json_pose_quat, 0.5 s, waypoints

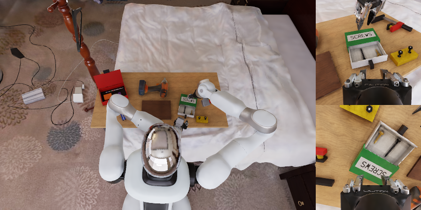R 595 -206 220, 39 15 -91, -35 94 0, 47. L 432 -159 182, 69 -33 -65, -43 -90 0, 37. Camera -168 6 1376, 51 2 -86, 5 -100 1
{"right": {"position": [0.595, -0.206, 0.220], "rotation": [0.210, -0.172, 0.962, 0.040], "gripper": 0.047}, "left": {"position": [0.432, -0.159, 0.182], "rotation": [0.092, 0.885, -0.201, 0.409], "gripper": 0.037}}

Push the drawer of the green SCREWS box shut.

{"right": {"position": [0.596, -0.207, 0.222], "rotation": [0.211, -0.173, 0.961, 0.037], "gripper": 0.048}, "left": {"position": [0.434, -0.158, 0.183], "rotation": [0.092, 0.886, -0.197, 0.410]}}
